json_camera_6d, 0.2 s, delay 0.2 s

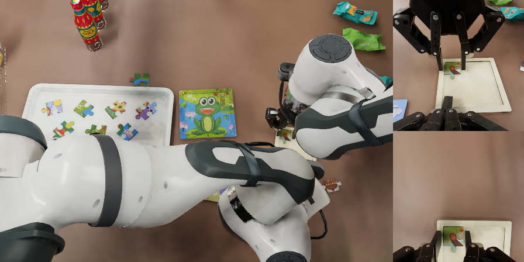R 234 4 922, 1 42 91, 98 18 -10, 35. L 213 75 890, 19 -41 89, 97 21 -11, 0. Camera 861, -1 -42 -91
{"right": {"position": [0.234, 0.004, 0.922], "rotation": [0.210, -0.886, 0.413, 0.978, 0.184, -0.101], "gripper": 0.035}, "left": {"position": [0.213, 0.075, 0.890], "rotation": [0.140, -0.888, -0.439, 0.971, 0.210, -0.115], "gripper": 0.000}}

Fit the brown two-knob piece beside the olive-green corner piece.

{"right": {"position": [0.262, -0.002, 0.894], "rotation": [0.294, -0.867, 0.402, 0.956, 0.259, -0.140], "gripper": 0.035}, "left": {"position": [0.208, 0.080, 0.894], "rotation": [0.145, -0.892, -0.429, 0.971, 0.211, -0.110], "gripper": 0.000}}
